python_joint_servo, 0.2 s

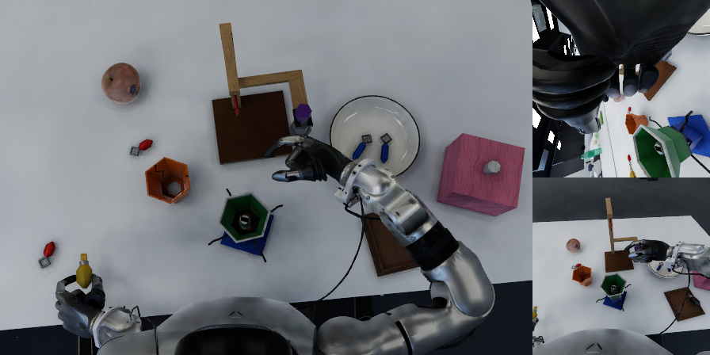R joints -43 -76 42 -19 77 32 13, 282 -53 225, -28 95 -11, -89 -22 41, 37, tips -14 -73 137, -13 -122 135, 0 -77 86, 15 -79 83, 27 -83 74. L joints 51 -1 2 -51 12 58 34, 124 291 53, 77 6 -64, -9 100 -2, 25, tips 0 77 133, -2 116 131, 6 81 80, 21 84 75, 35 84 71. Camera 69 -38 956, 26 0 -97, -1 -100 0
right.servo_j([-0.743, -1.324, 0.727, -0.336, 1.349, 0.555, 0.235])
right.gripper.move(0.037)
right.move_thumb(-0.014, -0.073, 0.137)
right.move_index(-0.013, -0.122, 0.135)
right.move_middle(0.000, -0.077, 0.086)
right.move_ring(0.015, -0.079, 0.083)
right.move_little(0.027, -0.083, 0.074)
left.servo_j([0.893, -0.014, 0.028, -0.897, 0.202, 1.007, 0.594])
left.gripper.move(0.025)
left.move_thumb(0.000, 0.077, 0.133)
left.move_index(-0.002, 0.116, 0.131)
left.move_middle(0.006, 0.081, 0.080)
left.move_ring(0.021, 0.084, 0.075)
left.move_little(0.035, 0.084, 0.071)

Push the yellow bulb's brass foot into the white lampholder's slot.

right.gripper.move(0.041)
right.move_thumb(-0.013, -0.073, 0.137)
right.move_index(-0.013, -0.121, 0.135)
left.servo_j([0.896, -0.016, 0.024, -0.903, 0.208, 0.989, 0.602])
left.gripper.move(0.014)
left.move_middle(0.006, 0.081, 0.079)
left.move_ring(0.021, 0.083, 0.075)
